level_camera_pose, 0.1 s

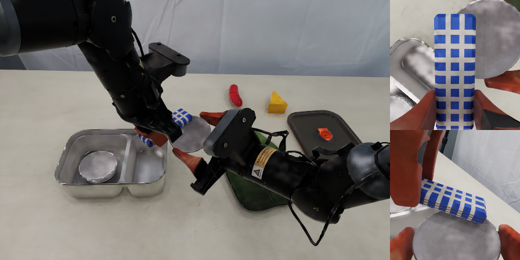R 4 338 327, -74 21 64, 57 -31 76, 77. L -63 321 317, 19 97 17, 69 0 -72, 33. Camera 485, 1 70 71, 100 -2 0
R501585332426521564557469576077 L484580329519597517569500428033

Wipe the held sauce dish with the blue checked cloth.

R501584332425520563556469576065 L487579332518597517570500428020
